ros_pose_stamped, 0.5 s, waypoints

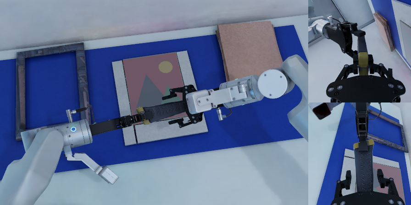R 516 -4 144, 11 82 -56, 88 18 44, 53. L 504 62 141, 23 -97 -7, 42 17 -89, 19. Camera 88 77 1013, 46 -4 -89, -8 -100 0
right_pose: {position: {x: 0.5163, y: -0.0037, z: 0.1435}, orientation: {x: -0.479, y: -0.743, z: -0.423, w: 0.198}}
right_gripper: {position: 0.0526}
left_pose: {position: {x: 0.5043, y: 0.0625, z: 0.1408}, orientation: {x: 0.083, y: 0.728, z: -0.640, w: 0.232}}
left_gripper: {position: 0.0188}

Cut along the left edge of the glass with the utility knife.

right_pose: {position: {x: 0.5115, y: -0.0501, z: 0.1725}, orientation: {x: -0.485, y: -0.741, z: -0.422, w: 0.195}}
right_gripper: {position: 0.0540}
left_pose: {position: {x: 0.5068, y: 0.0627, z: 0.1408}, orientation: {x: 0.060, y: 0.722, z: -0.648, w: 0.234}}
left_gripper: {position: 0.0000}
